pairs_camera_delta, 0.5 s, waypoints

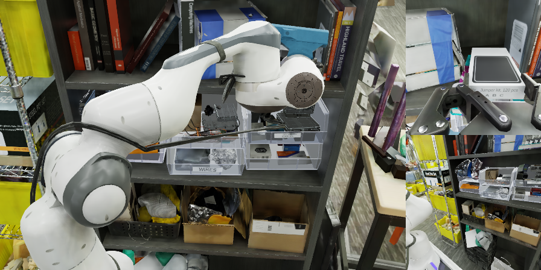R 241 -201 1019, 14 -33 93, 99 13 -10, 77. Camera 1285, 0 -83 -56

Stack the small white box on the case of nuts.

position x=-3 y=+2 z=+3 rotation rx=+1.1 ry=+0.3 rz=-0.7 grip=+11
